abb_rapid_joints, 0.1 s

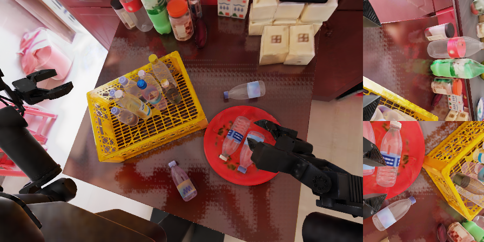R joints 39 -40 -22 -136 14 11 60, 320 -252 172, 43 49 -75, 90 -18 40, 47. L joints 3 7 48 -129 -31 46 -90, 375 452 235, 76 -28 -58, -35 -94 -1, 103. Camera 195 -181 731, 19 27 -94, 25 -94 -22
T_ROB_R: MoveAbsJ [38.6,-39.6,-22.0,-136.1,14.2,10.7,60.3], vmax, fine, tool0;
T_ROB_R: g_MoveTo 46.7;
T_ROB_L: MoveAbsJ [3.5,7.1,47.9,-128.5,-31.3,46.3,-89.8], vmax, fine, tool0;
T_ROB_L: g_MoveTo 103.0;

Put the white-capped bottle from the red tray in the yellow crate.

T_ROB_R: MoveAbsJ [37.7,-48.0,-16.9,-132.5,19.3,-0.2,60.7], vmax, fine, tool0;
T_ROB_R: g_MoveTo 45.7;
